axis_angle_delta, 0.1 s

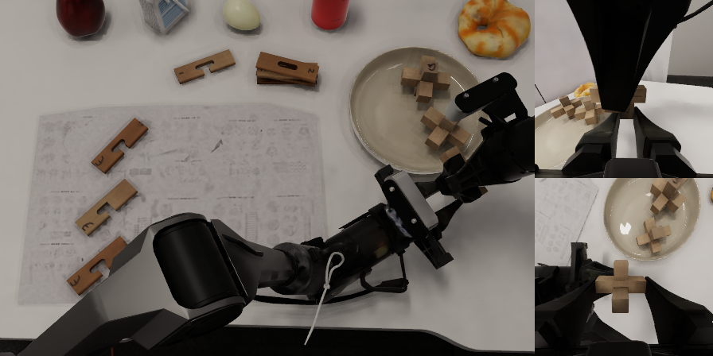R 311 -220 126, 15 24 -96, 54 -83 -13, 69. L 300 -216 80, 56 -82 -11, -83 -55 -9, 19. Camera -1 26 859, 37 0 -93, 4 -100 1

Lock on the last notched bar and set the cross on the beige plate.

right position: -0.1 0.0 -0.5; rotation: -0.10 0.98 0.20 0.4; gripper: 5.6
left position: 0.2 0.1 0.0; rotation: -0.46 -0.42 -0.78 0.3; gripper: 0.6
